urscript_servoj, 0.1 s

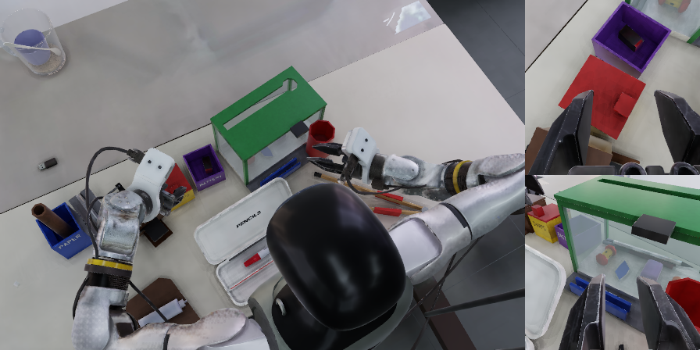R joints 0 -93 51 -22 58 -40 -1, 247 -157 110, 75 58 -31, 61 -79 1, 21. L joints -52 60 -38 -6 -47 51 -33, 330 100 96, 36 -56 -74, -84 -54 0, 43. Camera -51 124 968, 34 -19 -92, -49 -87 0
servoj([0.0031, -1.6247, 0.8919, -0.3808, 1.0183, -0.6912, -0.0113]) # right
rq_move(189) # right
servoj([-0.8998, 1.0460, -0.6692, -0.1088, -0.8184, 0.8930, -0.5835]) # left
rq_move(119) # left

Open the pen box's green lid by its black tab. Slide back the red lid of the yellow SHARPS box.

servoj([0.0132, -1.6150, 0.8858, -0.3653, 1.0426, -0.7350, -0.0147]) # right
rq_move(190) # right
servoj([-0.9014, 1.0450, -0.6715, -0.1026, -0.8117, 0.8869, -0.5825]) # left
rq_move(118) # left
